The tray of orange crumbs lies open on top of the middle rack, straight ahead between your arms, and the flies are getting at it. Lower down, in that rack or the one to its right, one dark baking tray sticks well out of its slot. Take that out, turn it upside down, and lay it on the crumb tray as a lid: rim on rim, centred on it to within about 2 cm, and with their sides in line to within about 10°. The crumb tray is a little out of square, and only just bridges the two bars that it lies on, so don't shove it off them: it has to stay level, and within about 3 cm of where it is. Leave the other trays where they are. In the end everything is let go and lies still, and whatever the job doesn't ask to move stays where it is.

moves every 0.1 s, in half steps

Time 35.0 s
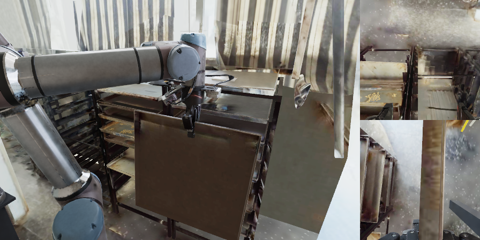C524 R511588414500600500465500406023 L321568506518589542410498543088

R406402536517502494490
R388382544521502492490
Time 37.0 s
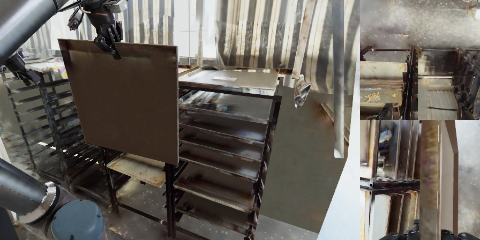C524 R447522438516589543470546417021 L321568506518589542410498543088

R401412505542502487490
R400418494550502483490
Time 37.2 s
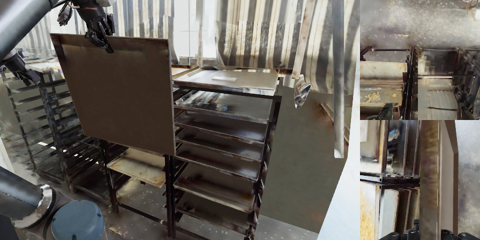C524 R441517438519585550471553421021 L321568506518589542410498543088

R414432487551502482490
R432448482550502483490
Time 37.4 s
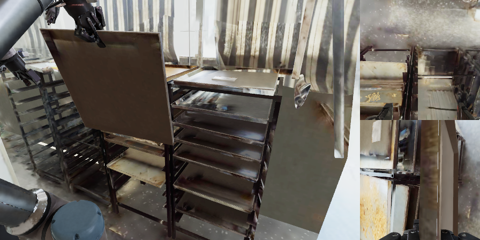C524 R436513438521580557473561425021 L321568506518589542410498543088

R446460479546502485490
R463472482535502490490
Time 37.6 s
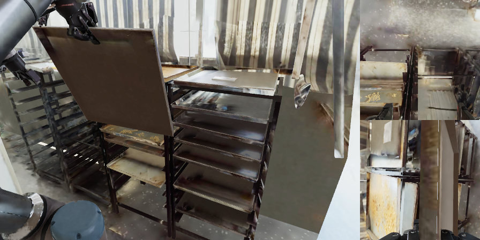C524 R432510437524573564475569432021 L321568506518589542410498543088

R468474480537502489490
R473476480539500488490
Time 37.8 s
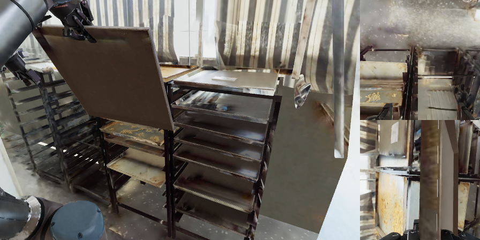C524 R430508435527566571478576438021 L321568506518589542410498543088

R475476481539500488490
R475474476544500486490
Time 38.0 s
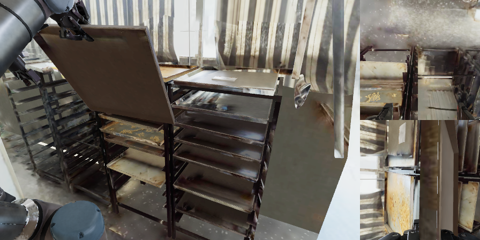C524 R428507434528559576480581445021 L321568506518589542410498543088

R475472474550502483490
R476472469555502481490
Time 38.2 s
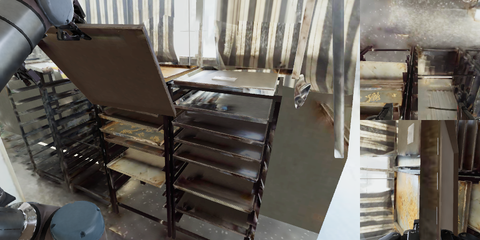C524 R427506433530550581483586453021 L321568506518589542410498543088

R477470466561502480490
R481470465563502479490
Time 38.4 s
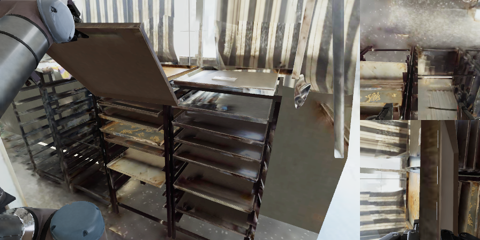C524 R425504431533538586488592463021 L321568506518589542410498543088

R482470462564500481490
R484470461564500481490
